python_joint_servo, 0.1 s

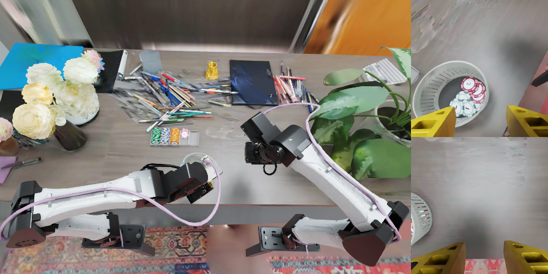R joints 40 74 75 -72 14 36, 227 -171 209, 40 1 -92, 3 -100 0, 30. L joints -72 72 57 -33 -17 -6, 154 -1 181, 48 -50 -72, -82 -55 -16, 42. Camera -107 8 869, 52 -2 -86, 1 -100 2
right.servo_j([0.705, 1.295, 1.306, -1.265, 0.252, 0.637])
right.gripper.move(0.030)
left.servo_j([-1.255, 1.265, 0.988, -0.577, -0.304, -0.105])
left.gripper.move(0.042)

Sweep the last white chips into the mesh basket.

left.servo_j([-1.255, 1.261, 0.997, -0.572, -0.290, -0.102])
